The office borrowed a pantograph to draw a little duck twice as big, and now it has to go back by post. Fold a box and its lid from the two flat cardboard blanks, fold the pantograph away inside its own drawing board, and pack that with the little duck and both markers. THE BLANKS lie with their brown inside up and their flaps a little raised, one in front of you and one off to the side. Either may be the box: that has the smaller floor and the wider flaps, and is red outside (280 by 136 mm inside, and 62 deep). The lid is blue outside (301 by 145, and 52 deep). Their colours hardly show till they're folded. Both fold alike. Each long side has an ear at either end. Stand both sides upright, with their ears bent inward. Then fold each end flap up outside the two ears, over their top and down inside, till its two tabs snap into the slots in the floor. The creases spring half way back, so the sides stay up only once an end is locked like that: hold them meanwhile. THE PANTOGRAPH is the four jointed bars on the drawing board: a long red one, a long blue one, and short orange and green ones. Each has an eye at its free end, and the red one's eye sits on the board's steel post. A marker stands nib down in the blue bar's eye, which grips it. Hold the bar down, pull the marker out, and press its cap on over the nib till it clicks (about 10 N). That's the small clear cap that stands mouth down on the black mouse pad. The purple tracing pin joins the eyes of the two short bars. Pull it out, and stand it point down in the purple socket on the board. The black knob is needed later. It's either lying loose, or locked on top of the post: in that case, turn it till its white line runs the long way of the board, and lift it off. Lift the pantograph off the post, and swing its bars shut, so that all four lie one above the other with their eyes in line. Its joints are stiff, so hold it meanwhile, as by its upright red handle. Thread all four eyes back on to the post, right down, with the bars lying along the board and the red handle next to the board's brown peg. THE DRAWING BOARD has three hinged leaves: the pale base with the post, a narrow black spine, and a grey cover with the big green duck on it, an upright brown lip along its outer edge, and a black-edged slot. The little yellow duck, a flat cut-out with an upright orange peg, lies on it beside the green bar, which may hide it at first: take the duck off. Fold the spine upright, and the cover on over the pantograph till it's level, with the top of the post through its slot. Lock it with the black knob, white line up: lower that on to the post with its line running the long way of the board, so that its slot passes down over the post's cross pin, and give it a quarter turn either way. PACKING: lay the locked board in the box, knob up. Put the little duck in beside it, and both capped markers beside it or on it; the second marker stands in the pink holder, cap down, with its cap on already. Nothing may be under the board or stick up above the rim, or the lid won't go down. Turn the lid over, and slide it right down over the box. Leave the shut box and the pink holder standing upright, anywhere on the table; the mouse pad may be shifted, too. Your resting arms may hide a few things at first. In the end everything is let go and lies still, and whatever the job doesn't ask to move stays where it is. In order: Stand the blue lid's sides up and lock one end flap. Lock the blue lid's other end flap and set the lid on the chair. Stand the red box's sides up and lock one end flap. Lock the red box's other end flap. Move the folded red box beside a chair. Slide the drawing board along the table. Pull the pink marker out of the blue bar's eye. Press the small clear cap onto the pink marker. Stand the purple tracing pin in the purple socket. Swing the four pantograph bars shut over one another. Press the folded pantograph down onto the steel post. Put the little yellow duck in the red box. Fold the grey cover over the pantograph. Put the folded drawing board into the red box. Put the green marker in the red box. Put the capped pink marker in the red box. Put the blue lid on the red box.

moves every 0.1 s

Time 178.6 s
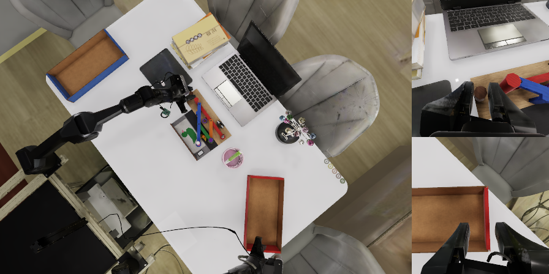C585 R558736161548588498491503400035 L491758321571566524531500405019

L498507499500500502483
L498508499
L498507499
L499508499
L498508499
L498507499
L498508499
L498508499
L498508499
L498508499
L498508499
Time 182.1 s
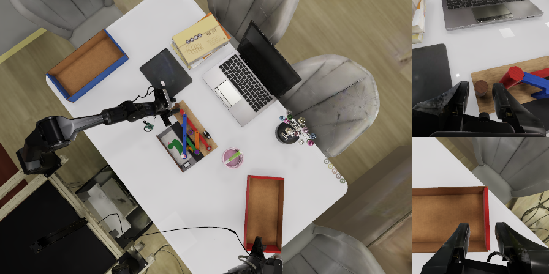C585 R558736161548588498491503400035 L473760308569568525532501405032

L498511492497506508500
L496511492495510514500
L494509492495513518500
L493508492495514519500
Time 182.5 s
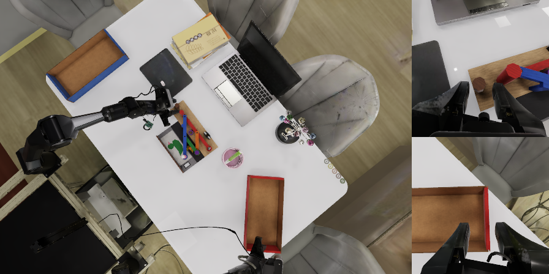C585 R558736161548588498491503400035 L472760307563576516523501403032

L492507492495514519500
L491505493495514518500
L490504493495514519500
L489503493495514519500
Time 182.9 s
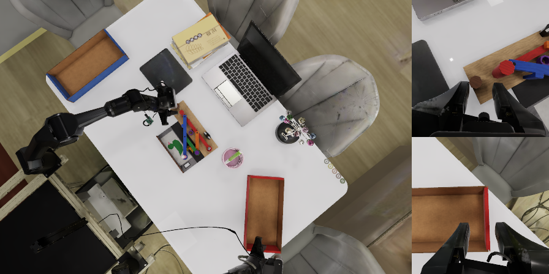C585 R558736161548588498491503400035 L472758306551586505509501400032

L490506494495510514500
L490508495496506510500
L492509495497503506500
L494509496497502504500
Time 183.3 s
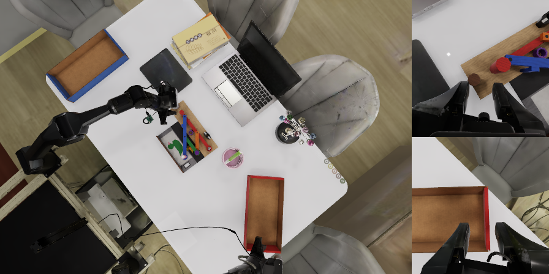C585 R558736161548588498491503400035 L471757305545589501503500400032

L495509496497501504500
L495509496497501504500
L495508496497501504500
L495509496497501504500
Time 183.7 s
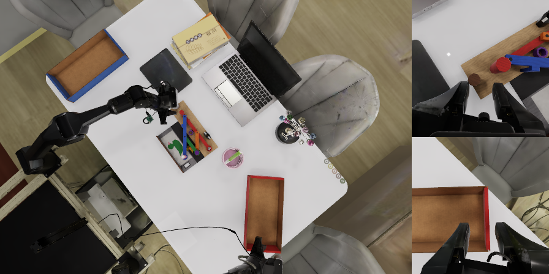C585 R558736161548588498491503400035 L471758305545589501503500400032

L495508496497501504500
L495508496497501504500
L495508496497501504500
L494509496497501504500
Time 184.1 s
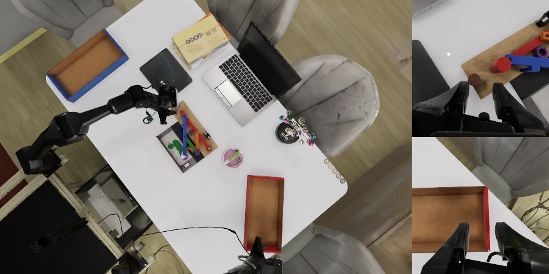C585 R558736161548588498491503400035 L471758305545589501502500400032

L495508496497501503500
L495508496497501504500
L495509496497501504500
L495508495497501503500
L495508496497501503500
L495509496497501504500
L495508495497501504500
L495508495497501503500
L495508496497501503500
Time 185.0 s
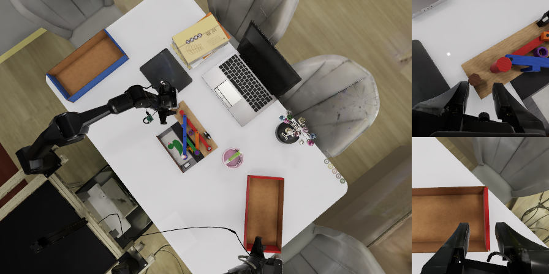C585 R558736161548588498491503400035 L470758305545589501502500400032

L494508496497501503500
L495508495497501503500
L496506495497501503500
L497504496498501502500
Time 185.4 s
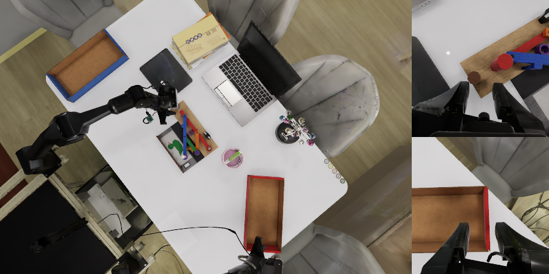C585 R558736161548588498491503400035 L470759305544590501502499400032

L497504496498500502500
L501503500498500501500
L505502503499500500500
L506502504
L502505501498500501500
